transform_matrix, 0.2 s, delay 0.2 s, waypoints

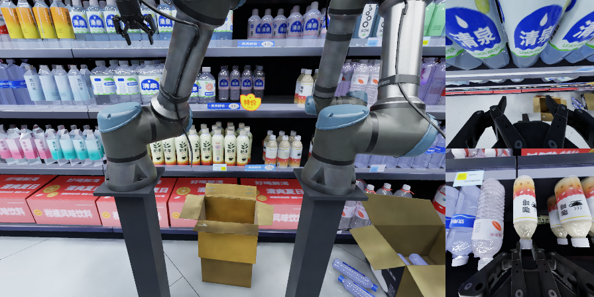R 466 -482 180, 91 0 -41, 0 100 0, 28. L 371 358 604, 45 -2 -89, -2 -100 2, 88. Camera -575 -2 561, 92 3 -40, 3 -100 0
right matrix: -0.413 -0.003 0.911 0.466 -0.001 1.000 0.003 -0.482 -0.911 0.001 -0.413 0.180; gripper: 0.028
left matrix: 0.893 -0.017 0.450 0.371 -0.007 -1.000 -0.024 0.358 0.450 0.018 -0.893 0.604; gripper: 0.088

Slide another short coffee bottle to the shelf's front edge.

right matrix: -0.403 -0.004 0.915 0.468 0.003 1.000 0.006 -0.482 -0.915 0.005 -0.403 0.184; gripper: 0.000
